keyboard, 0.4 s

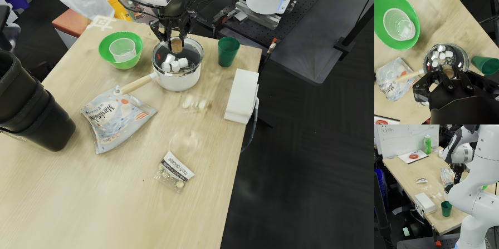R -40 448 521, 3 100 -1, 94 -2 35, 36. Camera 577, -1 88 47, 100 1 0

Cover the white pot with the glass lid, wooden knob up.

> a1 z14
